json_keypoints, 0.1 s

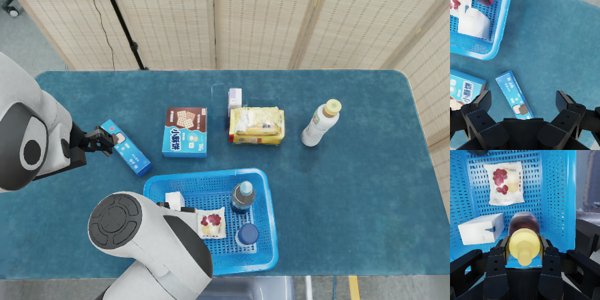R 267 137 182, 0 0 -100, -100 -7 0, 36. L 413 325 273, -1 0 -100, -42 91 0, 85. Camera 239 3 854, 36 3 -93, 9 -100 1
{"right": {"points": [267.2, 137.9, 302.4, 295.4, 139.4, 182.4, 239.3, 135.3, 182.3]}, "left": {"points": [413.8, 324.7, 393.1, 391.1, 372.5, 273.3, 435.2, 277.2, 272.9]}}

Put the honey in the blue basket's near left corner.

{"right": {"points": [267.4, 138.7, 286.4, 277.3, 139.0, 166.4, 257.3, 137.6, 166.4]}, "left": {"points": [413.9, 324.7, 393.1, 391.2, 372.5, 273.3, 435.2, 277.2, 272.9]}}
